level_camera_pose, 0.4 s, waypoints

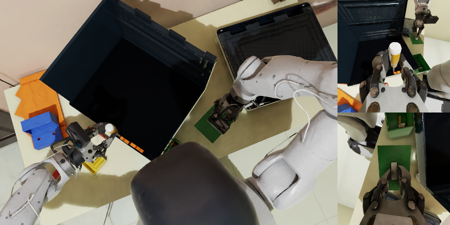R 172 1029 171, -36 85 -40, -72 2 69, 15. L -177 897 116, 73 24 64, 67 -6 -74, 26. Camera 1166, 0 98 19, 100 0 0
R543757293464585460428502569015 L456724279573524564567494426026

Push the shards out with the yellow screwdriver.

R543757293465585460428503569000 L466723272581523554557494418000
